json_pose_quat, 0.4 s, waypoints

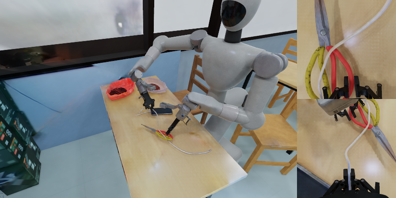R 391 -200 95, -7 70 -71, 99 11 0, 4. L 388 -19 26, 41 -17 -89, -86 -41 -32, 10. Camera 872 494 799, -44 -68 -59, -84 54 0
{"right": {"position": [0.391, -0.200, 0.095], "rotation": [0.282, -0.618, -0.688, -0.256], "gripper": 0.004}, "left": {"position": [0.388, -0.019, 0.026], "rotation": [0.046, -0.808, 0.542, -0.225], "gripper": 0.010}}

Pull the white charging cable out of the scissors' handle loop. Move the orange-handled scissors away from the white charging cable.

{"right": {"position": [0.439, -0.288, 0.086], "rotation": [0.265, -0.667, -0.640, -0.275], "gripper": 0.000}, "left": {"position": [0.466, 0.097, 0.026], "rotation": [0.204, -0.853, 0.387, -0.284], "gripper": 0.000}}
